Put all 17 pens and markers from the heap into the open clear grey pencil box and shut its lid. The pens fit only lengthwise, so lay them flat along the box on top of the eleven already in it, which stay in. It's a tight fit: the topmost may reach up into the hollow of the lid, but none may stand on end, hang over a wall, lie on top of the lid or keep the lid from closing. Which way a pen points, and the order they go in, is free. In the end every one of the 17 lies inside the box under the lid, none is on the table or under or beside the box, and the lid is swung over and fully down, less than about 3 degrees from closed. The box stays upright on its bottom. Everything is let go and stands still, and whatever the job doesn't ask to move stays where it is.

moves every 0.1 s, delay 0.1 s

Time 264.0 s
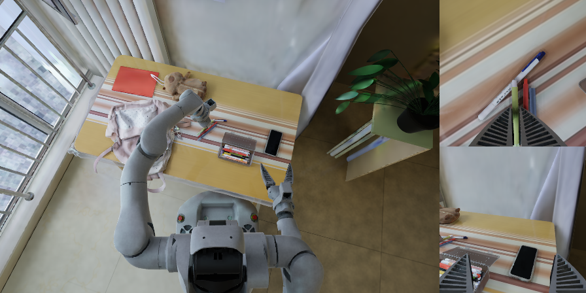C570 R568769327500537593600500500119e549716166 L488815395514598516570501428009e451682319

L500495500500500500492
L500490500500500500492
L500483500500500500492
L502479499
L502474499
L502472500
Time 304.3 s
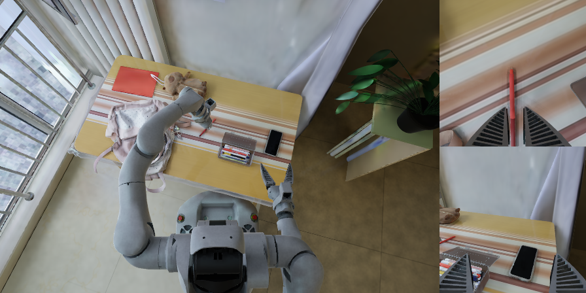C570 R568769327500537593600500500119e549716166 L488811391512598514578500438023e449680319

L498501502
L498501502
L498501502
L499501501
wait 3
L500502501500499500500
L500505501
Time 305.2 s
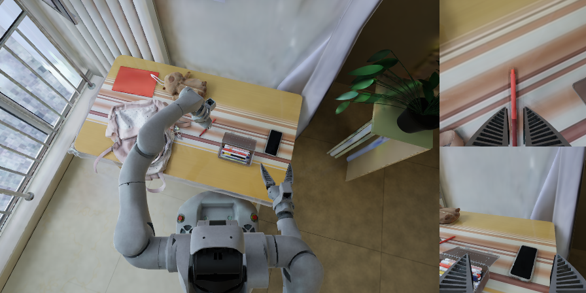C570 R568769327500537593600500500119e549716166 L487811392511598515578500438023e450680319

L500506501
L500505500
L500504500
L500505500
L500506500
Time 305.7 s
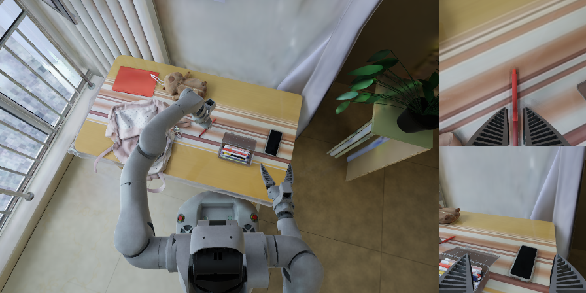C570 R568769327500537593600500500119e549716166 L487814392511598515579500438023e451682319

L501505499
L500504499
L500504500
L500503500
hold
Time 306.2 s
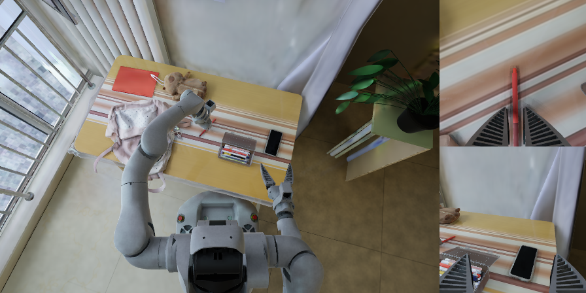C570 R568769327500537593600500500119e549716166 L487816392511598515579500438023e452683319

hold
hold
L500500500500500500483
L500500500500500500483
L500500500500500500495
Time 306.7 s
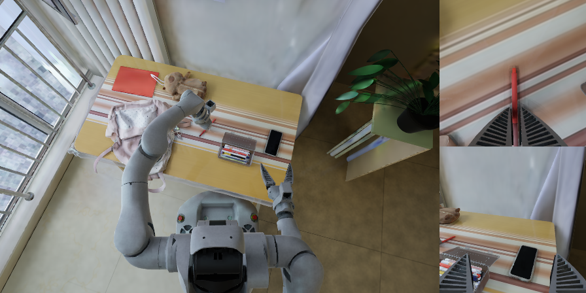C570 R568769327500537593600500500119e549716166 L487816392511598515579500438007e452683319

hold
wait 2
L500494500500500500493
L500489500500500500493
L500482500500500500493
L500477500
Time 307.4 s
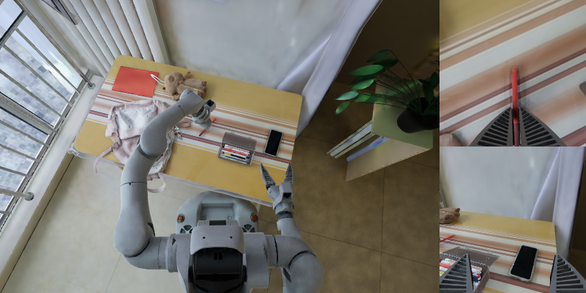C570 R568769327500537593600500500119e549716166 L487814392511598515578501438007e451682319

L500471500
L500468500
L500479500
L500492500
L500498499
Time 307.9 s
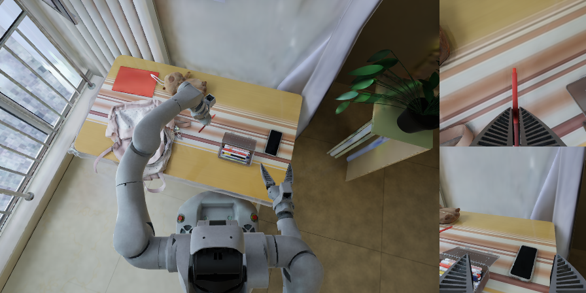C570 R568769327500537593600500500119e549716166 L487803392511598515578501438007e448675319

L501499499
L501499499
L501499498
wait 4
L506495495500504500493
L512491489500508500493
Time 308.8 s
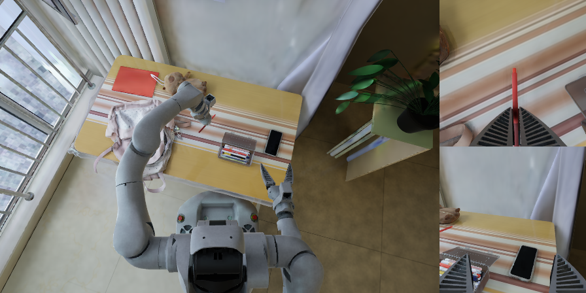C570 R568769327500537593600500500119e549716166 L488802392511598515578500437007e447674319

L516493486500514500493
L517497485501517500493
L519499485501518500493
L519499485500518500493
L520499485500518500493
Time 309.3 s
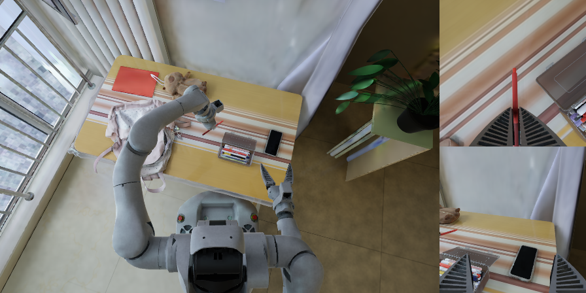C570 R568769327500537593600500500119e549716166 L496800384515598511559500419007e447670319

L521499484501519500493
L521500484501519500493
L521500484500519500493
L521500484500519500493
L521499484500518500493
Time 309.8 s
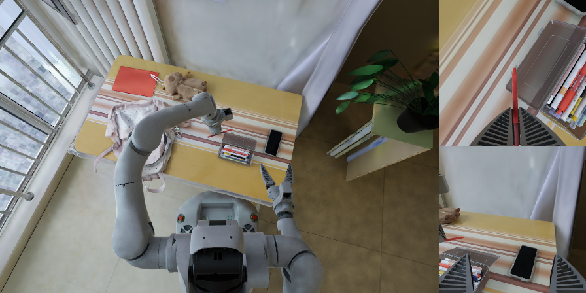C570 R568769327500537593600500500119e549716166 L506800376517598506530500405007e450667318

L521499483500518500493
L521500483501519500493e505500499
L520501483501519499493e504501500
L520502480499518499493
L519501481499519500493
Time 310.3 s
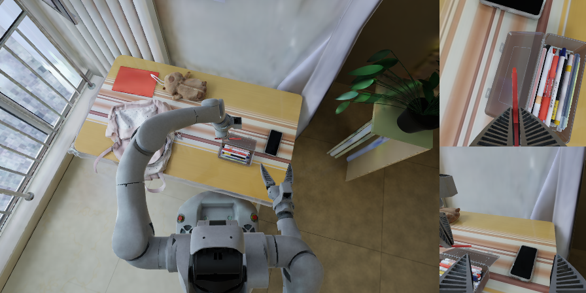C570 R568769327500537593600500500119e549716166 L516800367519598501499501400007e454666317

L521500483500519500493
L520502484501514500493
L518504484501508500493
L516505486500506501493
L512504490500504500493
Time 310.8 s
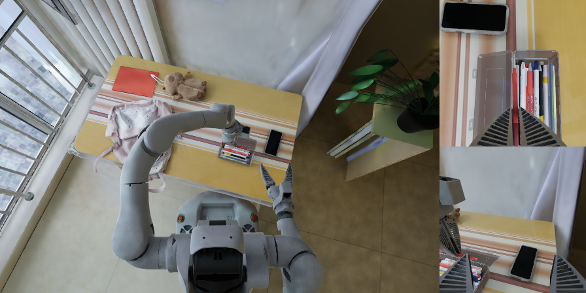C570 R568769327500537593600500500119e549716166 L526801358518598496475501403007e460666316

L506505495e500507501
L502506498
L498506499500501501514
L499503500500501501509
L499502500500500500507
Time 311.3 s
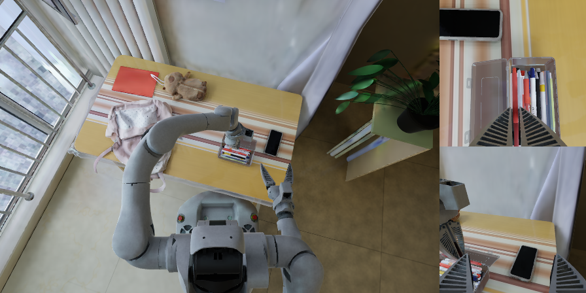C570 R568769327500537593600500500119e549716166 L528803357519598496473501404016e461668316

L499502500
L499501500
hold
L499498500
L499494500
L499488501
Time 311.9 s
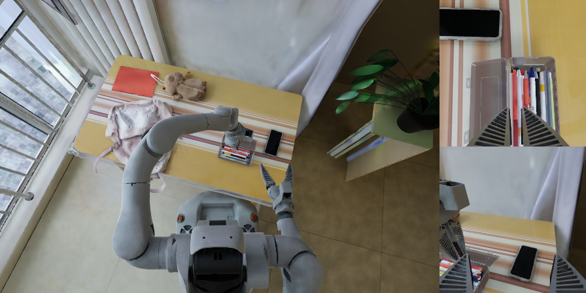C570 R568769327500537593600500500119e549716166 L528802357519598496473501404016e461667316

L500484500
L500489500
L500495499
L500498498
hold
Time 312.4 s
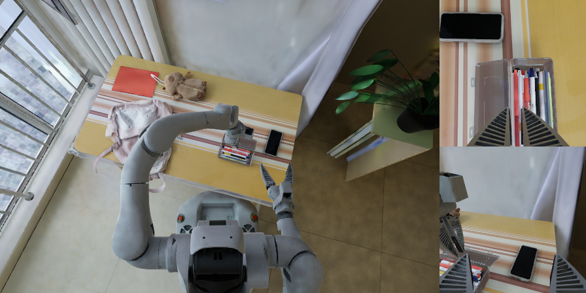C570 R568769327500537593600500500119e549716166 L527798358519598496473501404016e460665316

hold
hold
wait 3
R499504502500493500500 L496497501
R497508504499485499500 L492495501500499500500
R494511507499482499500 L483488503500496500500
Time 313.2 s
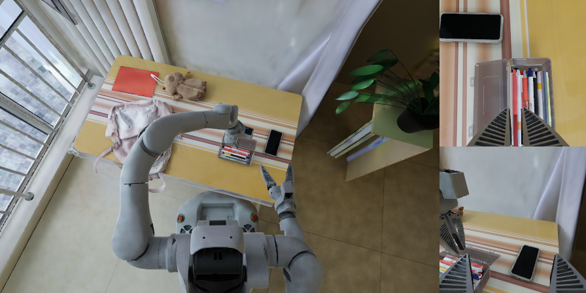C570 R568770327491538592599499510119e554719168 L526797357519598495474500404016e457663316

R493513508499482500500 L475483505500494500500
R494513509499484500495 L470480508501493500500
R495512509500485499495 L468480508501492500500
R496510508500488499500 L472483507501493501500
R496508508500489500493 L471485508501493501500
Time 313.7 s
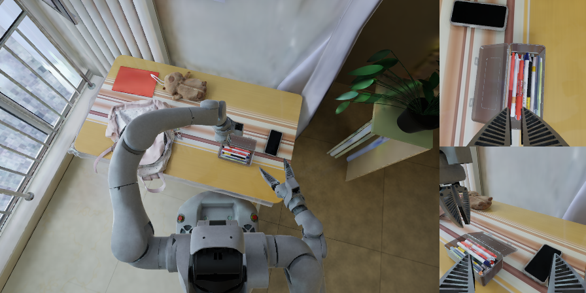C570 R565777330469540586594498535114e569730175 L514789358519598497484500401016e447656315

R495509508500488500493 L468485507501493500500e468492496
R496509509501488499500 L468486508501493500500e467494496
R496510510501487499492 L467489508501492500500
R496513511500486499492 L465489508501492500500
R497509510500489499500 L472491506501494500500
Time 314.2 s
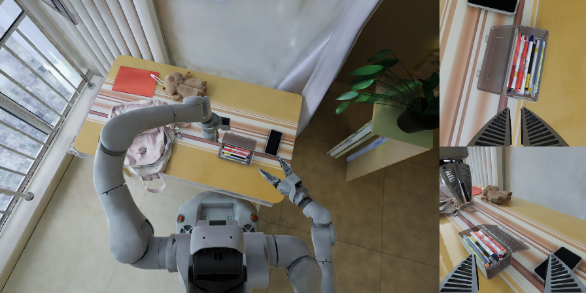C570 R563784332451542577584499554101e582738185 L499782360519598500496500400016e434652312

R496510511501487499492 L473496506501494500500
R494515512500484500492 L471499506500493500500
R495518514500482499488 L475500505500494500500
R496517515501482499493 L482500504500496500500
R497516516501482499491 L490500503e490504499
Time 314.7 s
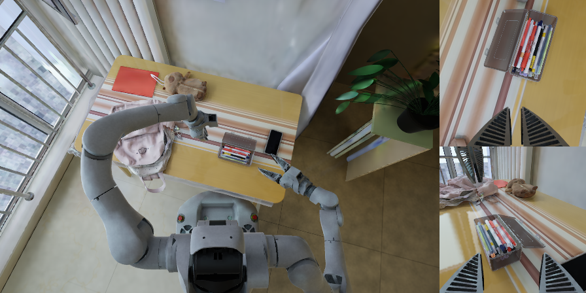C570 R560793336433543560567499574085e596744203 L487781362519598502506500400016e424650309

R497515516501482498494 L495501502e494504500
R498514517501482498493 L497503500
R500513517501483498500e523498560 L498502500
R501511517501483498500e521494561 L498502500
R505508516501484498500 L498502501
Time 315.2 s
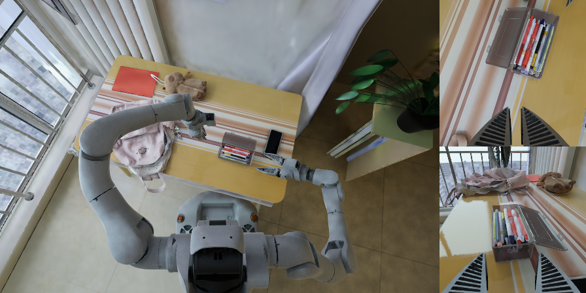C570 R556805340417545535539501592074e605748229 L486780362520598502507500400016e422651309

R505500516502490499500 L498502501
R503499515503492499500e504496537
R499504508501490499500e509489537
R504500511502491499500
R506496514503493498500
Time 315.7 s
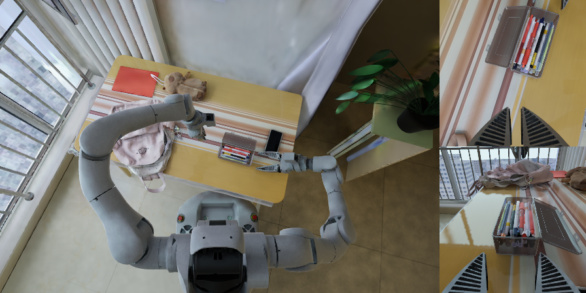C570 R555810342412545517520502598074e607745250 L485781362519598502507500400016e422651309

R504497512502493499500
R504497511502493499500
R509493517503493498500
R506492517503492499500e505473544
R507490518504494499500e503475539
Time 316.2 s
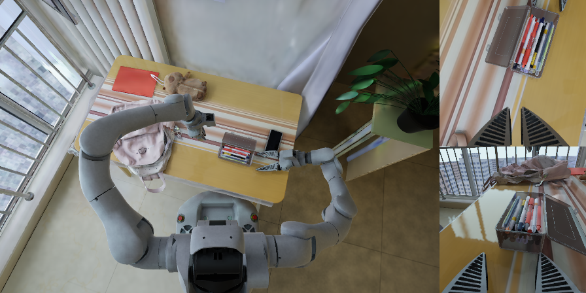C570 R554813341411546504506504600074e610738265 L485781362519598502507500400016e422651309

R509488520505497499500e502482527
R508487520505499499500e501489516
R502490514504499500500
R499496505
R499497504
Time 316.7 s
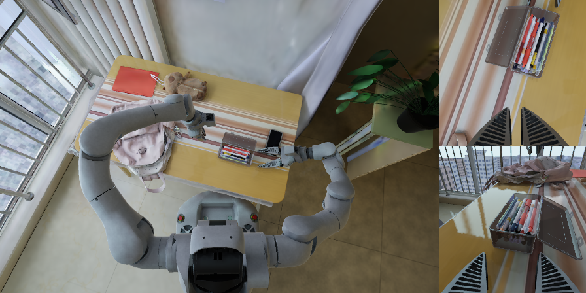C570 R556812344412547502503501600074e611732274 L485781362519598502507500400016e422651309

R500496504e500502498
R500497503e500503496
R501505493
R500502497
R500495506
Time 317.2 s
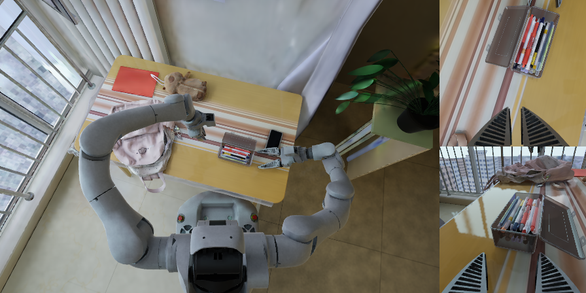C570 R556811345412547502503501600074e611732274 L485781362519598502507500400016e422651309

R500497503e499503497
Re500504496
Re500504496
R495502501
R491504501
R489505502
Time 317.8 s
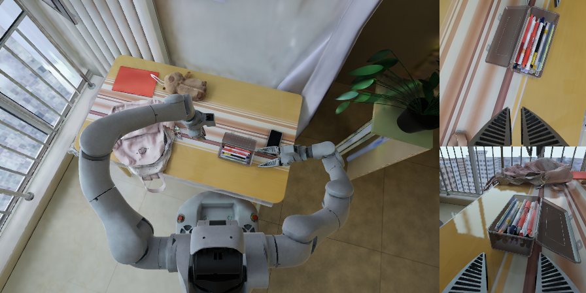C570 R554811346411546502502500600074e610732275 L485781362519598502507500400016e422651309

R489507501
R489507501
R490507500
R496504505
R501502510
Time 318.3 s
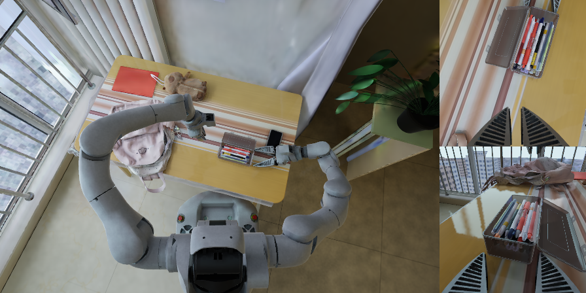C570 R550813347411546502502500600074e610733276 L485781362519598502507500400016e422651309

R502494513
R502489512e502491507
R502484510e510485504
R502480510
R503479509500501499489
